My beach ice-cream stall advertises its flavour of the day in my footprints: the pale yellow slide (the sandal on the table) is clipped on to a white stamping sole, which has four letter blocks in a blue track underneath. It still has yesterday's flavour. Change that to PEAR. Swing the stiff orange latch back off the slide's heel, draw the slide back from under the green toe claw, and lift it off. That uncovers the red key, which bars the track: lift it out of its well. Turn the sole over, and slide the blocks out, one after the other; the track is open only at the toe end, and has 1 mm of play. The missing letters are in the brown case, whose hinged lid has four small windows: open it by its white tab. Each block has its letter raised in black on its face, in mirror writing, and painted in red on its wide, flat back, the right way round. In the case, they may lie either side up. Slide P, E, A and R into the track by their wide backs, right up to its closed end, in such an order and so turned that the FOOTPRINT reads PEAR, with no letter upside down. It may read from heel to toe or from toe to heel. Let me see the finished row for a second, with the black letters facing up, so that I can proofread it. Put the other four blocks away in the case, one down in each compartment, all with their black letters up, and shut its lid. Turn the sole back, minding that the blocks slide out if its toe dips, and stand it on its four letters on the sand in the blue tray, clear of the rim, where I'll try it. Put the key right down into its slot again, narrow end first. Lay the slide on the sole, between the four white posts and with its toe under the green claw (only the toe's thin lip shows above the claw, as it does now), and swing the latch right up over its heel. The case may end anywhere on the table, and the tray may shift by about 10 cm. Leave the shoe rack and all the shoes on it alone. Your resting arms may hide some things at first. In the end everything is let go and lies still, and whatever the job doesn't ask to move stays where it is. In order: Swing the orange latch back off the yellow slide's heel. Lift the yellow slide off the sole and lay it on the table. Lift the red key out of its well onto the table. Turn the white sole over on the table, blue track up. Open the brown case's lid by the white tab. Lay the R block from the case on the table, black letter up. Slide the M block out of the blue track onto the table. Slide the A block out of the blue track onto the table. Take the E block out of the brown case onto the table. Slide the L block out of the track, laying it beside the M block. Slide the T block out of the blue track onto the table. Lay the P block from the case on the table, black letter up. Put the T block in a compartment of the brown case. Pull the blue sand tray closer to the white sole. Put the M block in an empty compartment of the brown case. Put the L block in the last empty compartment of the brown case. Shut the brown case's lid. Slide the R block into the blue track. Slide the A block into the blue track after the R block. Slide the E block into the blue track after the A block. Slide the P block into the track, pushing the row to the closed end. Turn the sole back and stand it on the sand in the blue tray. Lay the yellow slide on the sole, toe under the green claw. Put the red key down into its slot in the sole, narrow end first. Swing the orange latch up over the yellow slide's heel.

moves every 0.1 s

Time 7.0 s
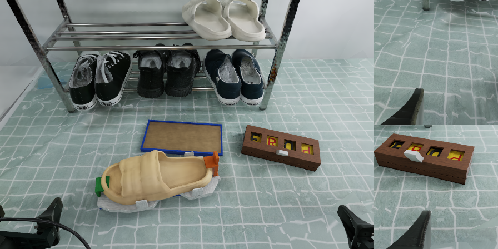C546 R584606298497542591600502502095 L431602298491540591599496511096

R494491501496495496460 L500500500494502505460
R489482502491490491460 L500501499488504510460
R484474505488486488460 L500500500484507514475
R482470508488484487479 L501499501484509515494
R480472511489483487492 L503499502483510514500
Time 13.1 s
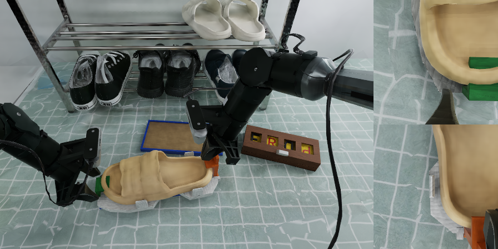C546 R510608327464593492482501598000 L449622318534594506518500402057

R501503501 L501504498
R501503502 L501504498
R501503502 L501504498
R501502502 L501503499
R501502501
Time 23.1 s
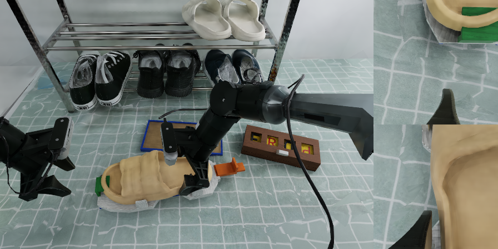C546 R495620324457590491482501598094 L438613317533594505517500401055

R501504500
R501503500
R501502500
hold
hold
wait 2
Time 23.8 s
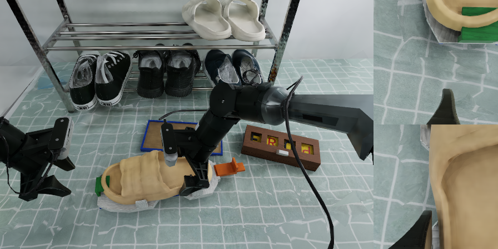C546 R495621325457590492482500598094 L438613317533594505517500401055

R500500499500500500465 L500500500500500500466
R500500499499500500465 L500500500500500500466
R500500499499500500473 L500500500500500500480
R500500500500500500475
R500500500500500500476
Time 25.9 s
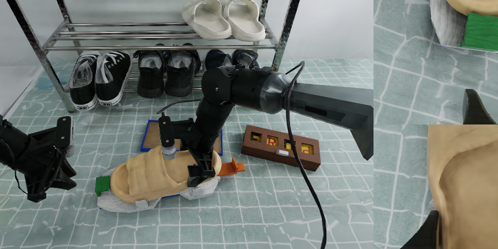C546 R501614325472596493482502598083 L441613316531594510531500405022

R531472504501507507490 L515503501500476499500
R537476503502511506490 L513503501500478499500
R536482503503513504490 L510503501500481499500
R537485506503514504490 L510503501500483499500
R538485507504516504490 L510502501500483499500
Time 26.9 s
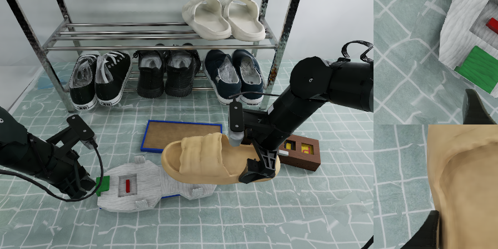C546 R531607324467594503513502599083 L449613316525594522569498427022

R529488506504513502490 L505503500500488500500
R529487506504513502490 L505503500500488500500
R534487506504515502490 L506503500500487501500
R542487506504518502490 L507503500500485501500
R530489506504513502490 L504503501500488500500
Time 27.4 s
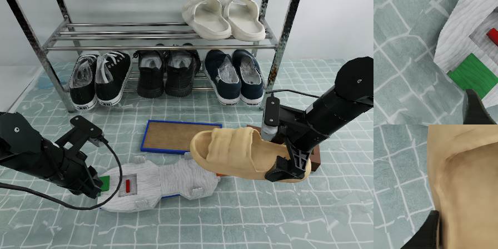C546 R544605324468594509530501595083 L452613316521595524579498439022

R530488505504513502490 L504502501500487500500
R534488505504514502490 L506502501501487500500
R541487505504517502490 L507502501501484500500
R530489504504512501490 L504502501501488500500
R530489503503512501490 L505502501501488500500
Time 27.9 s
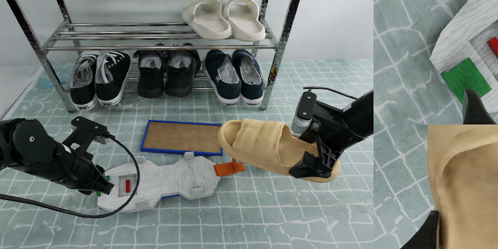C546 R559603324469594517549500587083 L455614316516595527589498455022

R535489502503513501490 L507502501501487500500
R542488501503515501490 L508502502501485500500
R531489501503511501490 L505502502501488500500
R530490501503511501490 L505502502501488500500
R535491502503513501490 L507502502501486500500
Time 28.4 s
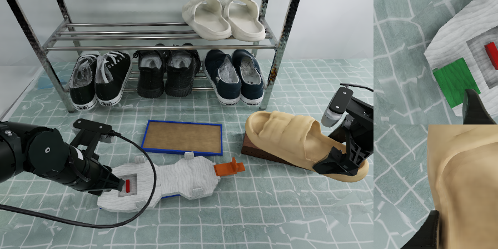C546 R573601325472593524564499577083 L458614315511595529595498470022

R539491502503515501490 L509502502500485500500
R541493505503517500490 L510502503500483500500
R541494508503519500490 L511502504501481500500
R534495508503516500490 L509502503500484500500
R534499513503518501490 L509502502500482500500
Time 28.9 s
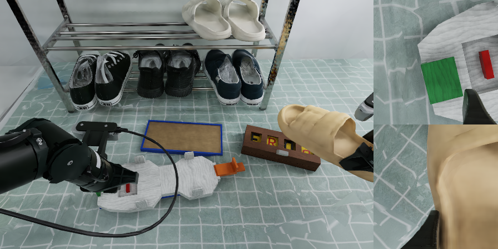C546 R588601325478593530579499562083 L462614316504595531600498493022

R537503519503522501490 L511502501499480500500
R528502518503517500490 L508503501499485500500
R527504523504519500490 L507503501500486500500
R528508528505521500490 L508503500500487501500
R529513534505525500490 L506502501500489500500
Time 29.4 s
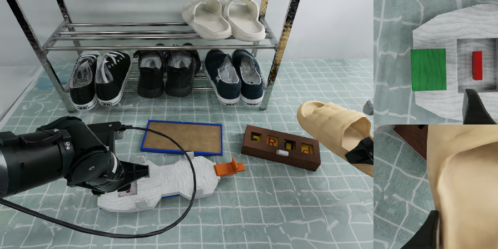C546 R598606331485593535592500540083 L465615315497595531599498514022

R528515538505527500490 L503502501500494500500
R520508529505519499490 L501502501
R519508530505518498490 L501502501
R520510533505519498490 L500502501
R517507528504516498490 L500502501
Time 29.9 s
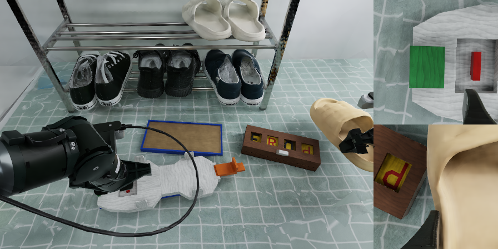C546 R606615342494592539599501512083 L466615315497595531598498518022

R519508529504517498490
R521510533505519498490
R518505528505516498490
R518506530505517498490
R518506531505517498490
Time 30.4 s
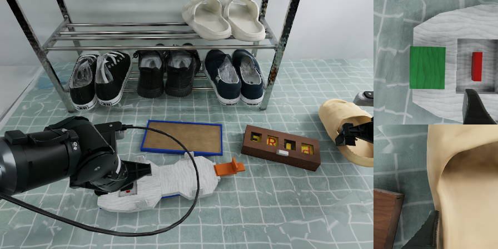C546 R611622350504592538599501489083 L466615316496595531598498517022

R517505529506515499490
R515504526506513498490
R513503524505510498490
R513502523505510498490
R510498519505507498490
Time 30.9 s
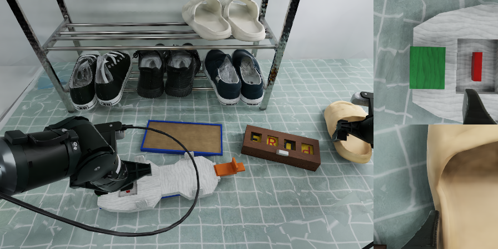C546 R615628356510592537596501473083 L466615316496595531598498517022

R508498515505504498490
R506498512505502497490
R505498511505501497490
R504500510504500498490
R503501508504500498490
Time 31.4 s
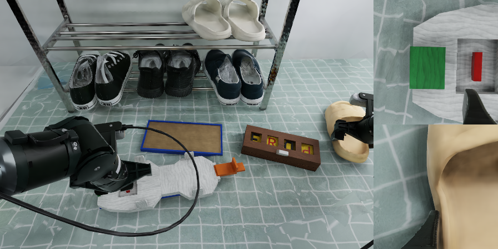C546 R616630358512591539595501469083 L466615316496595531598498517022

R503501506503500498490
R502502505
R502501504
R502500504
R501500503
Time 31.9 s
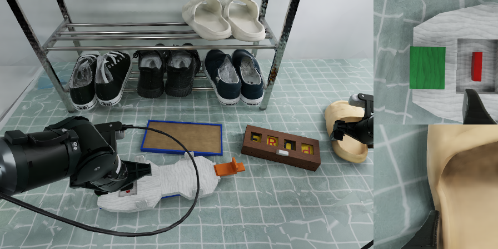C546 R617631359513591540595500469083 L466615316496595531598498517022

R501499503
R501499503
R502499503
R502499502
R501499502
R501499501
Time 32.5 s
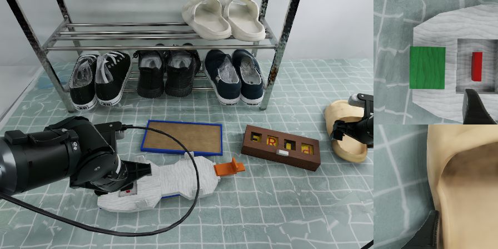C546 R617631359513590540595500469083 L466615316496595531598498517022

hold
hold
hold
R500499501500500500514 L500511510
R500499501500500500512 L500522520
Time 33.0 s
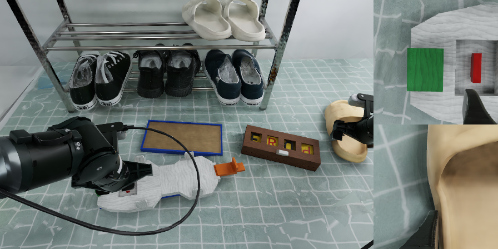C546 R617631359513590541595500469089 L466617317496595530598499517022

R500499501500500500509 L500522521
L499518515
L499515509
R500485499 L498515505
R500470497501499500500 L497516502
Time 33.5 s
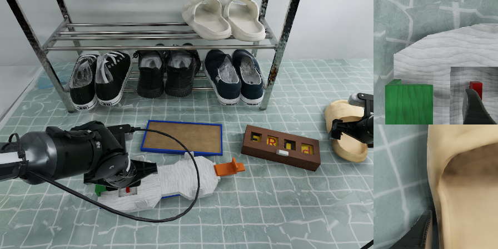C546 R617630359513590541595500469094 L467624322497595531599498516022

R495462487500496501500 L496512499
R491459478501494501500 L496507498
R490466475500493502500 L496504498
R486472470500492503500 L495503497
R483475467500491503500 L495503497
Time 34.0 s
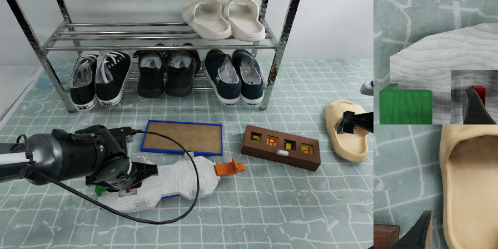C546 R613616352509590544598501478094 L467626323497595531599498516022

R481474466501490503500 L496503497
R478474466502489503500 L496502498
R477475466503488503500 L498501499
R475476466503487503500
R473477467504487503500
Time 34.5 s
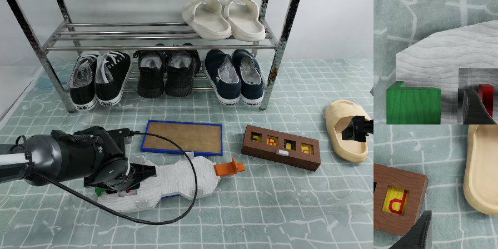C546 R604605340499588548600504494094 L466626322496595531599498517022

R472478467505486503500
R471479467506486503500
R469481467507485503500
R467481468509484503500
R471484472508486503500
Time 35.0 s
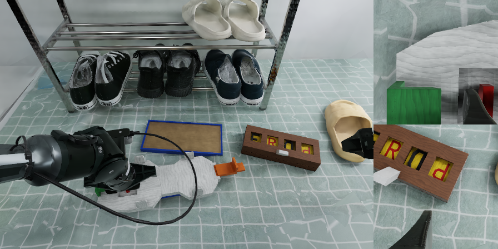C546 R594598329488583555599506513094 L466627322496595531599498517022

R473486476508487502500
R475489479508489502500
R477490481507490501500
R480492484506491501500
R485494488504493502500
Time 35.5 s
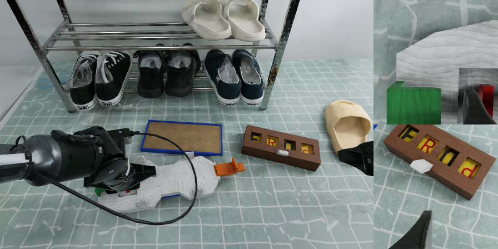C546 R586593322480577561596503528094 L466627322496595531599498517022

R487495490504494502500
R488495491504495502500
R488496491504495501500
R488496491503496501500
R489496491503496502500
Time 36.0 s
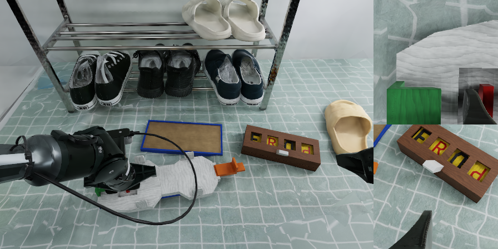C546 R582591319477574564594501534094 L466627322496595531599498517022

R488496491503495502500
R489497492503495502500
R492498495502497502500
R494498496
R495498497
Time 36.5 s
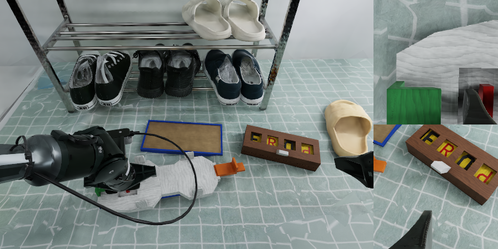C546 R580591318474572564593501537094 L466627322496595531599498517022

R495499497
R495499497
R496499498
R498499499
hold
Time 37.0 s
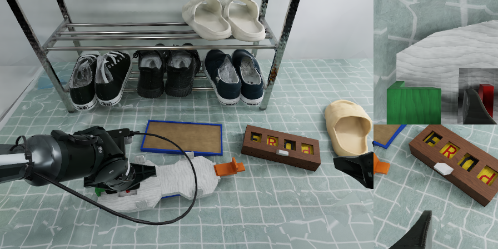C546 R579590317473571565593501537094 L466627322496595531599498517022

hold
hold
hold
hold
L500500500500500500479
L500500500500500500479
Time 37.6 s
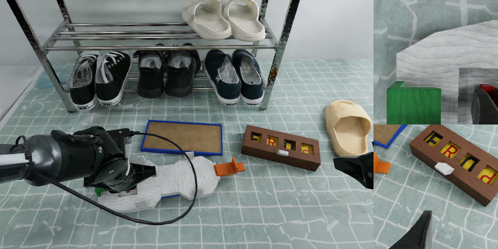C546 R579590317473571565593502537094 L466627322496595531599498517008

L500500500500500500493
L500500500500500500494
L500500500500500500494
L500500500500500500494
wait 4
L500494500
L500489500
L500484500
L501481501
L500470502500501500494
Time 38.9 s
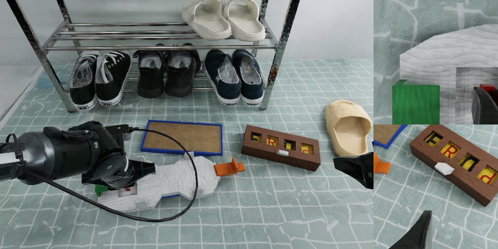C546 R579590317473571565593502537094 L466623322496595531599499516008

L498461503499502501494
L492463508496508502494
L486471512492513504494
L483479514491518503494
L484482514491521502494
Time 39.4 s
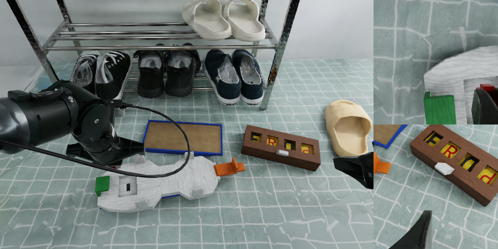C546 R579590317473571565593502537094 L461610327496597525600503502008

L486485513492522500494
L488486513493523499494
L490490513494523497494
L491494514495523496494
L490501516497523495494
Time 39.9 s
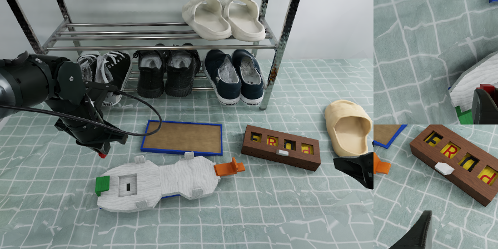C546 R579590317473571565593502537094 L454607333504598517596501472008

L490506517499523495494
L488514519501523495494
L488519521502523494494
L484523523505522495494
L481524525507521495494
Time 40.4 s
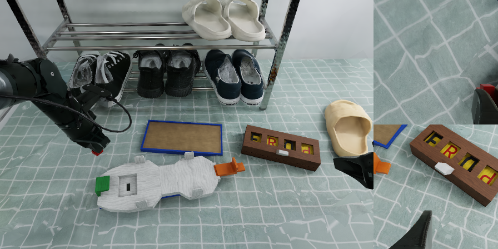C546 R579590317473571565593502537094 L447614340516598514583495444008

L486518519506515496494
L484518516506513497494
L484517514506511498494
L483516513506511498494
L487513510505508498494
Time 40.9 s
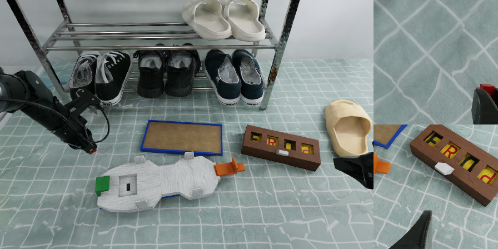C546 R579590317473571565593502537094 L439622346521596518571498430008

L492513507504506498494
L496513505503504499494
L497512504502503499494
L499509503
L500507502
